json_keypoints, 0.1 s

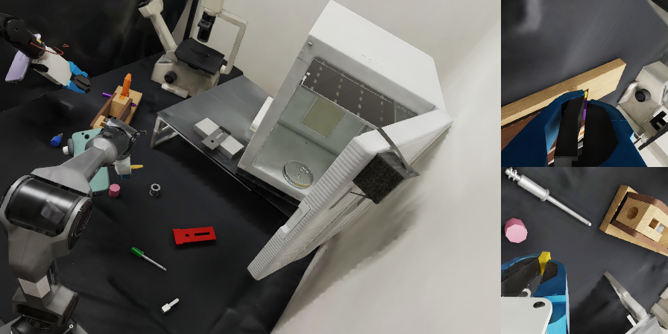R 378 -92 94, 42 32 -85, 46 73 50, 8. L 541 236 92, 67 -13 -73, 69 46 55, 0. Camera -174 -509 867, 74 13 -66, 47 -80 37
{"right": {"points": [327.8, -129.8, 195.6, 371.9, -102.2, 86.5, 385.0, -81.5, 100.7]}, "left": {"points": [460.9, 250.8, 180.1, 548.0, 240.2, 97.6, 534.1, 231.0, 86.6]}}

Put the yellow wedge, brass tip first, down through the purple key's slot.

{"right": {"points": [341.3, -118.8, 200.8, 394.7, -81.2, 99.6, 406.0, -70.0, 111.7]}, "left": {"points": [461.2, 251.0, 180.1, 548.3, 240.3, 97.6, 534.4, 231.0, 86.6]}}
